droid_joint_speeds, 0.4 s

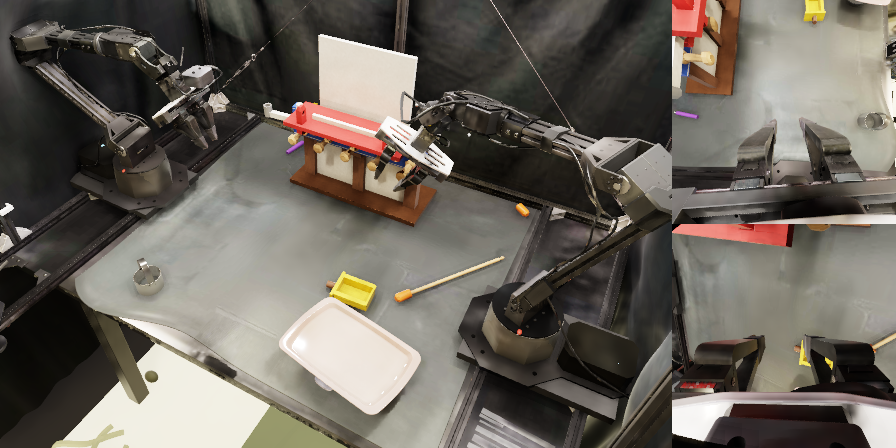R joints -23 -24 31 16 57 54, 76 -150 223, -4 48 -88, 13 -87 -48, 36. L joints 7 -55 52 -1 58 1, 32 261 208, 5 -57 -82, -99 -11 2, 29. Camera -682 -461 855, 64 36 -68, 49 -87 0

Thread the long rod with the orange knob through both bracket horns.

[-0.22, -0.21, 0.65, 0.61, 0.07, 0.18, 0.39, 0.00, 0.00, 0.00, 0.00, 0.00, 0.00, 0.51]
